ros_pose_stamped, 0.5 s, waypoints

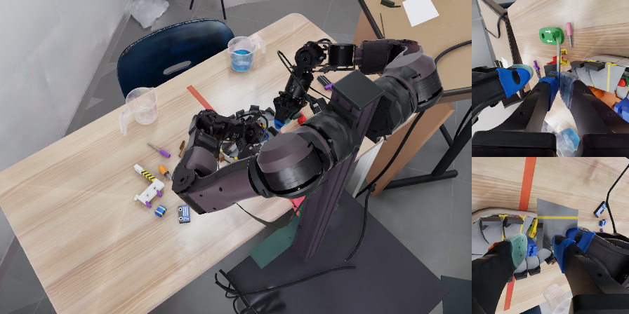R 230 -46 160, -15 50 -86, -26 82 52, 24. L 230 4 149, -23 -76 -61, 20 57 -80, 1. Camera -261 462 1105, 43 -31 -85, -59 -81 0
right_pose: {position: {x: 0.2301, y: -0.0461, z: 0.1599}, orientation: {x: 0.145, y: -0.952, z: -0.267, w: 0.037}}
right_gripper: {position: 0.0240}
left_pose: {position: {x: 0.2304, y: 0.0042, z: 0.1493}, orientation: {x: -0.142, y: -0.885, z: 0.440, w: 0.058}}
left_gripper: {position: 0.0012}

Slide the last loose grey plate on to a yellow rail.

right_pose: {position: {x: 0.2295, y: -0.0362, z: 0.1423}, orientation: {x: 0.144, y: -0.953, z: -0.266, w: 0.032}}
right_gripper: {position: 0.0228}
left_pose: {position: {x: 0.2304, y: 0.0043, z: 0.1492}, orientation: {x: -0.142, y: -0.885, z: 0.440, w: 0.058}}
left_gripper: {position: 0.0000}
